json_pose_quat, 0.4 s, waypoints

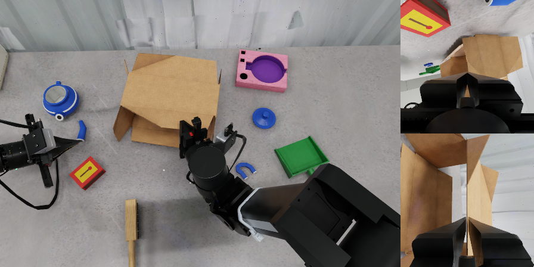R 408 -22 155, 91 26 -31, 34 -9 94, 3. L 411 237 115, 32 -83 -46, 95 23 23, 0. Camera 139 -20 740, 38 -6 -92, -12 -99 1
{"right": {"position": [0.408, -0.022, 0.155], "rotation": [0.310, 0.543, 0.601, 0.498], "gripper": 0.003}, "left": {"position": [0.411, 0.237, 0.115], "rotation": [0.464, 0.572, 0.633, -0.238], "gripper": 0.000}}

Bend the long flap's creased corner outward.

{"right": {"gripper": 0.000}, "left": {"position": [0.425, 0.154, 0.177], "rotation": [0.432, 0.645, 0.601, -0.189]}}
